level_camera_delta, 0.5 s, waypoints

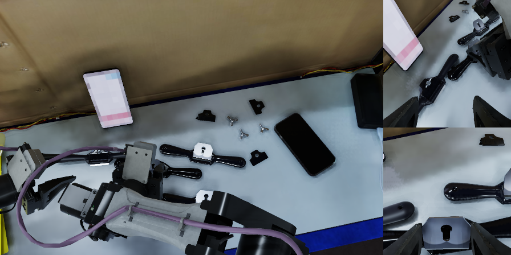R -91 700 223, 25 61 75, 97 -11 -23, 43. L -261 629 194, 74 44 51, 57 -1 -82, 50. Camera 739, 0 91 42, 100 0 0

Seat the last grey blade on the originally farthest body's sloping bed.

R507505502498502497495 L500500500500500500499
